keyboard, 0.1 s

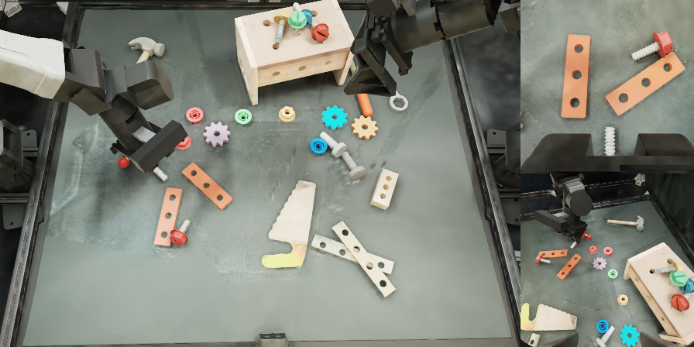R 153 519 396, -74 66 16, 20 -1 98, 74. L -195 744 338, 34 88 -32, -66 -2 -75, 10. Camera 758, 2 92 40, 100 -2 0

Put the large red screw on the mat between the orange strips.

L> d1 w1 z26
